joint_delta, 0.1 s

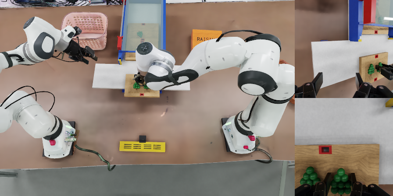R joints 65 15 0 -119 0 134 69, 235 2 152, -1 -1 -100, -5 -100 1, 41. L joints -48 -37 26 -161 -22 137 -5, 328 300 268, -3 -53 -85, -5 -85 53, 66. Camera -304 -4 1267, 38 1 -93, -2 -100 -1

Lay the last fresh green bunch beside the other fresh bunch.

R500501499496497506499501 L500500500500500500500499
